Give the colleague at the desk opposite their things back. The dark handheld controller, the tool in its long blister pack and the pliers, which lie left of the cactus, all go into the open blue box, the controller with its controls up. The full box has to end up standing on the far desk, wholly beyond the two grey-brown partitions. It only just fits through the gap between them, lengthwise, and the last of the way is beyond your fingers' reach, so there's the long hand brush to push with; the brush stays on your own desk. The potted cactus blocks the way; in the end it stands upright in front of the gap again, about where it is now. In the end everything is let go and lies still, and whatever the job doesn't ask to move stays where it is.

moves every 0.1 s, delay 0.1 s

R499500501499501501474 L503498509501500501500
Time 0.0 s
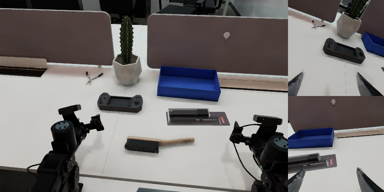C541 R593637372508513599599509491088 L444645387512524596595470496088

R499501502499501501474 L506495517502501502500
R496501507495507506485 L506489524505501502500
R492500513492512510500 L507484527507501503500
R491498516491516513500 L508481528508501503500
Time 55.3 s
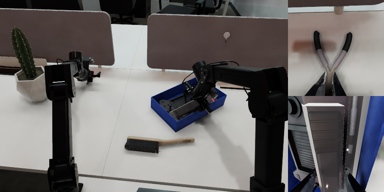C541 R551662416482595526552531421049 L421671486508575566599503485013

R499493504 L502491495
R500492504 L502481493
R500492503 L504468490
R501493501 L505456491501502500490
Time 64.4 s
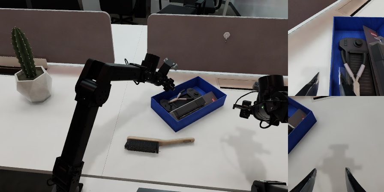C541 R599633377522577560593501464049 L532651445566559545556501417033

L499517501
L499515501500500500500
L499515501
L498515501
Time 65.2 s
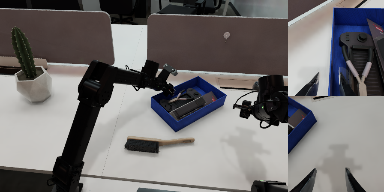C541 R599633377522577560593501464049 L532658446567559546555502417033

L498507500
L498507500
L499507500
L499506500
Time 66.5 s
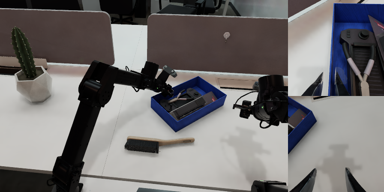C541 R599633377522577560593501464049 L532660445567560545555501417011

hold
hold
hold
L493499502501498499498
L485499504500497499498
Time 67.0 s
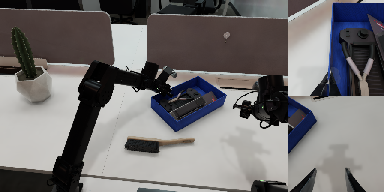C541 R599633377522577560593501464049 L532660445567559545555502416003

L473499505500494500498
L460500508499491501498
L453500511499488501498
L451499514499486501498
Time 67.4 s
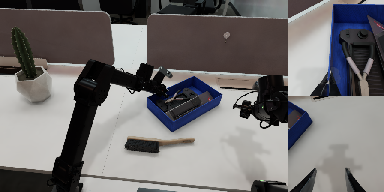C541 R599633377522577560593501464049 L525660445566558548557502418003

L450499515499485501498
L449499516499484501498
L449499516499484501498
L449499516499484501498
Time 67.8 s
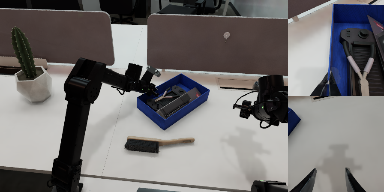C541 R599633377522577560593501464049 L511660447561558554566501425003

L449499516500484501498
L448499516500484501498
L448499516499484501498
L447499515499484502498
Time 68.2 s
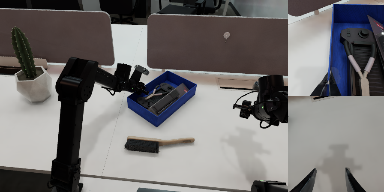C541 R599633377522577560593501464049 L498660451555558560574501432003

L446499515499484502498
L447499515500484501498
L447499515500485501498
L447498515500485501498
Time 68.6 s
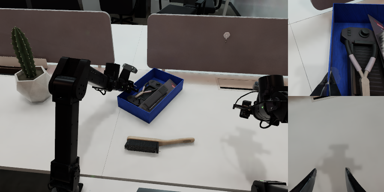C541 R599633377522577560593501464049 L483660454547558566581501441003

L446498515500485502498
L447499515499485502497
L447499514499485501498
L449498514500486501498
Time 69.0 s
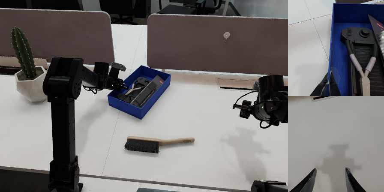C541 R599633377522577560593501464049 L469660458540559570587501450003

L462498511500489501498
L467498510500490501497
L471498510500491501498
L470498510500491501498
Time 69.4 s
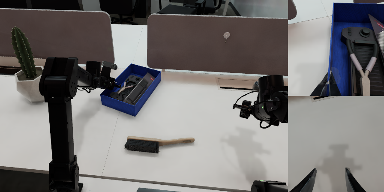C541 R599633377522577560593501464049 L459660461535559573590501456003

L469498509500490501498
L472498508500491501498
L476498508500491501498
L477498507500492501498
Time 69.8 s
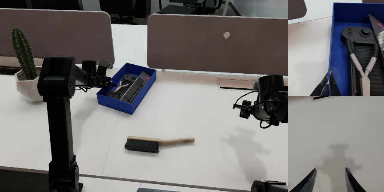C541 R599633377522577560593501464049 L453660463532559574591501460003

L478498507500492501498
L477498507500492501498
L477498506501492501498
L479499505501492501498
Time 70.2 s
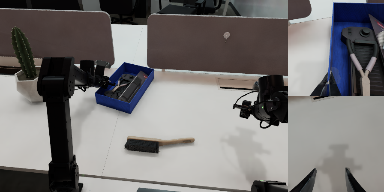C541 R599633377522577560593501464049 L451660463531559575592501461003

L482498505500493501498
L484498505500493501498
L485498504500493501498
L485499504500493501498
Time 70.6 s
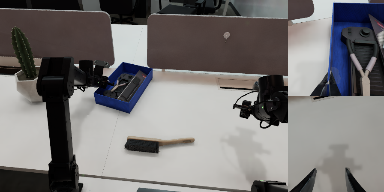C541 R599633377522577560593501464049 L449660464530559575593501462003

L485499504500493501498
L486499504500494501498
L489499503500495501498
L495499502
hold
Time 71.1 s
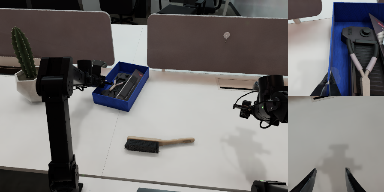C541 R599633377522577560593501464049 L446660465526559576594502467003

hold
hold
L501499504
L501499508
L501499511
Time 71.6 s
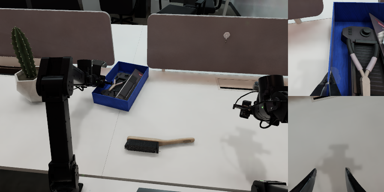C541 R599633377522577560593501464049 L445660466525560576595502468003

L503499511501500499498
L504499511
L505499511
L506499511501501499498
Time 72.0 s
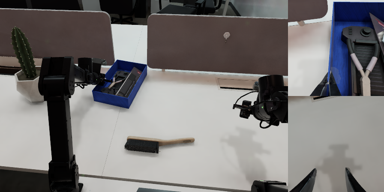C541 R599633377522577560593501464049 L444660470522560577596502471003

L507499507
L504499504
L501499503
L497499504
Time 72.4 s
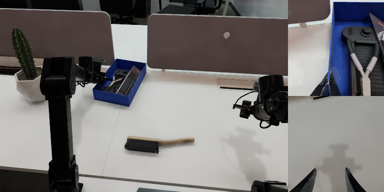C541 R599633377522577560593501464049 L444660472521560577596502472003

L494499504501502499498
L492499503
L496499502
L498499505501500500498
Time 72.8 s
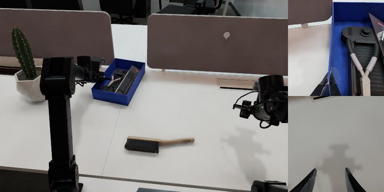C541 R599633377522577560593501464049 L442660473522560577596502471003

L501499508
L502499510
L503499512501498500498
L504499512
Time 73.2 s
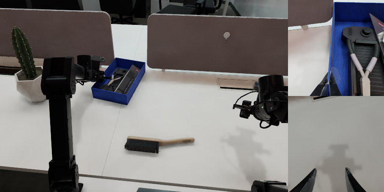C541 R599633377522577560593501464049 L442660476522560577596502471003

L505499512501497500497
L505499510
L506499509501497500497
L508499508501496500497
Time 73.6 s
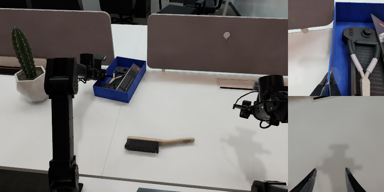C541 R599633377522577560593501464049 L443660479520560578596502474003

L509499508501495500497
L510499508501495499497
L511499508501495499497
L512499509501496499497
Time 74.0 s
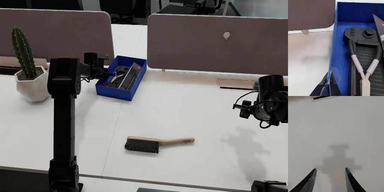C541 R599633377522577560593501464049 L445660482515560579598503480004

L512499508501496499497
L513499507500497499496
L513499507500497499496
L514500507501497498496
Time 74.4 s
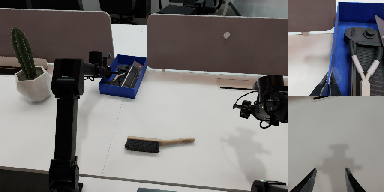C541 R599633377522577560593501464049 L448660484509560579599504486004

L514500507501498498496
L514499507501498498496
L514499506
L514500505500499498496
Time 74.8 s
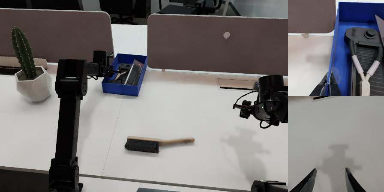C541 R599633377522577560593501464049 L449660487504560580600504492004

L515500505501499498496
L514500504
L512500502
L511500501500503498496
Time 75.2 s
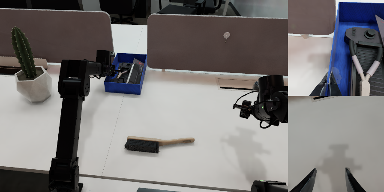C541 R599633377522577560593501464049 L451660488501560580600504496004

L511500501500503498496
L511500500500503498496
L511500500500503498496
L509500500500503499496
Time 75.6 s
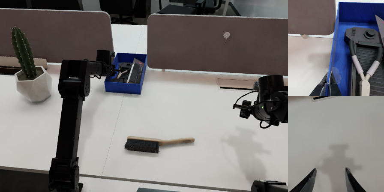C541 R599633377522577560593501464049 L451660489501560580600504496004

L507500500500503499496
L507500500501503499496
L506500500
L506500500
L506499500500502499540
L506499500500502499540
L502479489499502500540
L494460479498500502538
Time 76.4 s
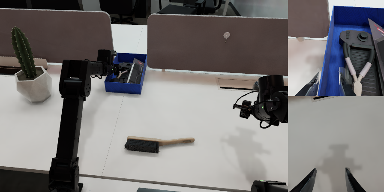C541 R599633377522577560593501464049 L454659489505559581600501493040

L496455471499503502525
L499465468499506503512
L504490463496510504500
L507500460495513504500
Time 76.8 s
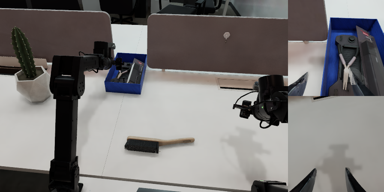C541 R599633377522577560593501464049 L455644479509558581599501488071

L508501460496514504500
L509500461497515504500
L509500462498515504500
L509501462497515504500
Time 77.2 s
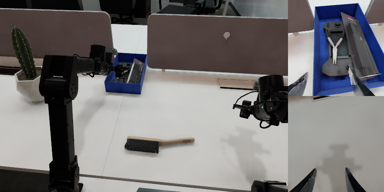C541 R599633377522577560593501464049 L459644464521562576596502471071

L509502462497515504500
L509503461497515504500
L510505459497515504500
L510505459497515504500
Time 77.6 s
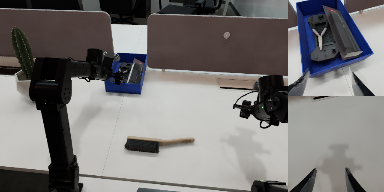C541 R599633377522577560593501464049 L463644451533564570589504454071

L510505459496515504500
L510505459496515504500
L510506459496515503500
L510506458496515503500
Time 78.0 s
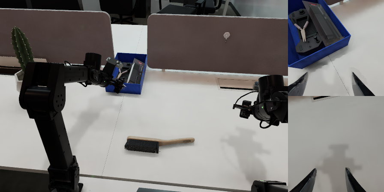C541 R599633377522577560593501464049 L468644437543566561579505439071

L510506458496516504500
L511506458496516504500
L511507457496516503500
L510507457495515503500
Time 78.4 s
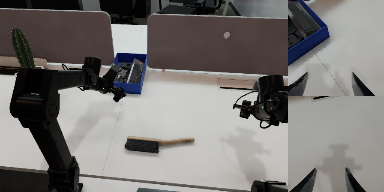C541 R599633377522577560593501464049 L472645423552569551566505425071

L510506457496515503500
L510506457496516503500
L510507456495516503500
L510507456495516504500
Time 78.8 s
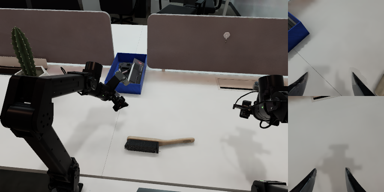C541 R599633377522577560593501464049 L477645409559571539551504414071

L510508456496518503500
L510508456496519503500
L510510457496521503500
L510510458496523502500
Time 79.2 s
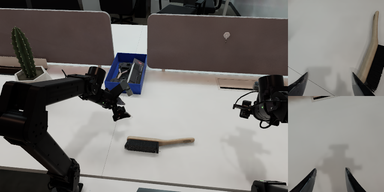C541 R599633377522577560593501464049 L481647395564573524532503405071

L509512463497524502500
L508512467497524501500
L507512470497519501500
L507510472498514501500
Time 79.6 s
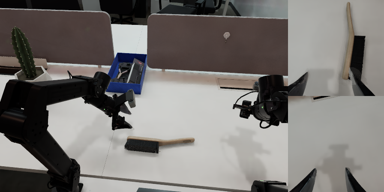C541 R599633377522577560593501464049 L485650384567574505505503400071

L506509475498510501500
L503507479498507501500
L502506484498505500500
L501505486498504500500
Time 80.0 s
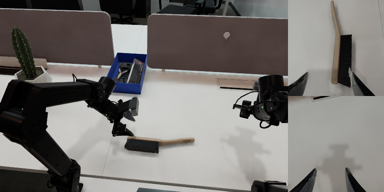C541 R599633377522577560593501464049 L488652378566575498494503400071

L501505487498504500500
L501504487498504500500
L501504487497504501500
L501504487497504501500
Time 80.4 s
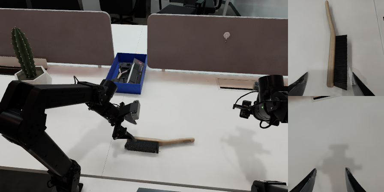C541 R599633377522577560593501464049 L489654375566575496490503401071

L500504489497503501500
L498504491498502501500
L497503493
L497502494
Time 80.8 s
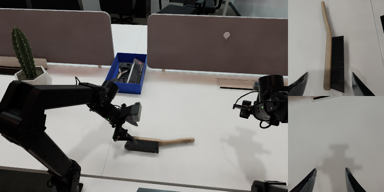C541 R599633377522577560593501464049 L490654373566575494488503401071

L497502494
L497502494497501501500
L497502495
L499501497
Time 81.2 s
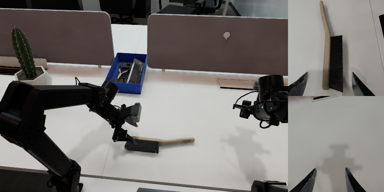C541 R599633377522577560593501464049 L490654372566575493487502401071

L500501498
hold
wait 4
L509509500
L517518500
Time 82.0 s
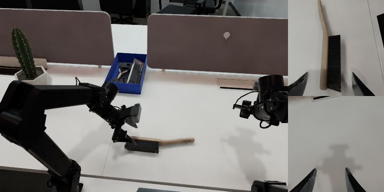C541 R599633377522577560593501464049 L490655371566575491486500401071

L514515502
L512513505
L512514504
L512516502
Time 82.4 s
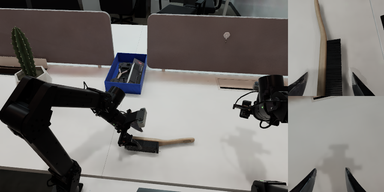C541 R599633377522577560593501464049 L495661371566574490485500401071

L510512503502498501500
L509509504502498501500
L507508504
L505507504
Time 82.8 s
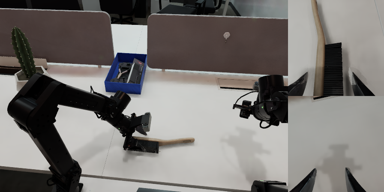C541 R599633377522577560593501464049 L499665370566574490485500401071

L504507503
L505507503
L505507503
L503505504
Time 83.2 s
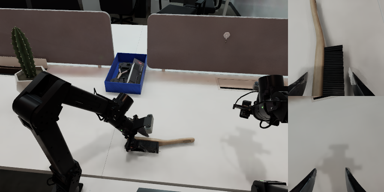C541 R599633377522577560593501464049 L501667370566575490485500401071

L501502504
L500501503
L500501503
L500501503
L499501503
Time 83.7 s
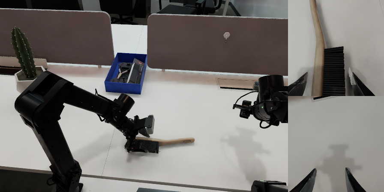C541 R599633377522577560593501464049 L502668370566575491486500401071

L499501502
hold
hold
hold
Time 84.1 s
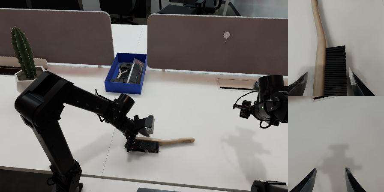C541 R599633377522577560593501464049 L502668371565575492487501401071

hold
L500500500500500499460
L500500500500500499460
L501499500500500500460
L501499501500500500460
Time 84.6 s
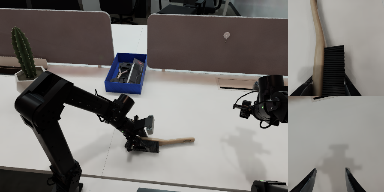C541 R599633377522577560593501464049 L502669371566575492487501401043

L500499501500500500460
L500499500500500500460
L500499500500500500460
L500494500
L500488500
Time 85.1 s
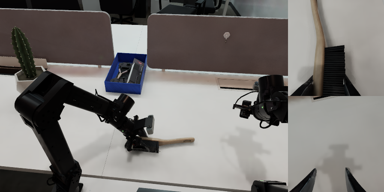C541 R599633377522577560593501464049 L502668371565575492487501401042

L496479503500495499490
L491473505500490500490
L485481509500484500490
L481492512499479500490
